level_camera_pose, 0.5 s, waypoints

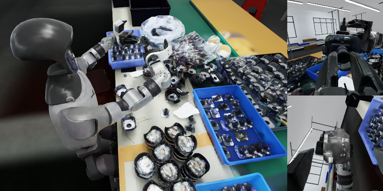R 7 408 633, -29 -1 96, 23 97 8, 80. L -31 407 676, 74 -30 -60, -59 13 -79, 15. Camera 697, 0 77 64, 100 0 0
R502602408471499596523597508080 L492602419574470440441513421015

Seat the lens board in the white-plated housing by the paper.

R500601409469499595524597509081 L492602419574469440440513421000
